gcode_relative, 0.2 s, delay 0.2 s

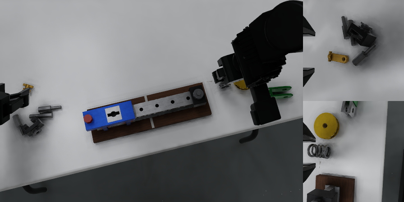R 456 -161 66, 17 3 -98, -11 99 1, 38. L 499 334 90, 52 -26 -81, 38 92 -5, 56. Camera 212 70 825, 27 -5 -96, -19 -98 0

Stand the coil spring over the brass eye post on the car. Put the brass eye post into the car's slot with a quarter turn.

T1 G91 G1 X0.0 Y-0.3 Z-0.2 A0.0 B0.0 C0.0 S38.6
T2 G91 G1 X-0.8 Y0.2 Z-1.3 A0.4 B0.2 C-0.2 S56.4
